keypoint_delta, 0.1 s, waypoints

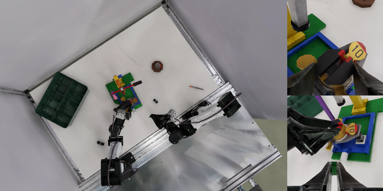R 54 1234 -25, -76 11 64, 60 49 63, 8. L -102 1309 43, 34 13 93, 94 -12 -32, 46. Camera 1425, 0 100 8, 100 0 0

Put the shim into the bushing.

R499500499505505507496496497 L496501501468504510554492482
